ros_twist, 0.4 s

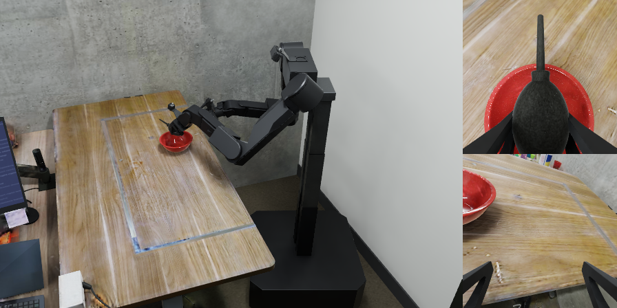R 561 -234 71, 93 -1 -36, 11 -95 31, 99. L 668 -58 103, 53 -36 -77, -55 -83 1, 46. Base. Camera 403 1797 1234, 0 -83 -56, -100 0 0

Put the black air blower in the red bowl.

right_twist: {linear: {x: 0.000, y: 0.000, z: 0.000}, angular: {x: 0.00, y: 0.00, z: 0.00}}
right_gripper: {position: 0.099}
left_twist: {linear: {x: 0.034, y: -0.013, z: -0.050}, angular: {x: -0.02, y: -0.10, z: -0.03}}
left_gripper: {position: 0.040}
cmd_vel: {linear: {x: 0.000, y: 0.000}, angular: {z: 0.000}}
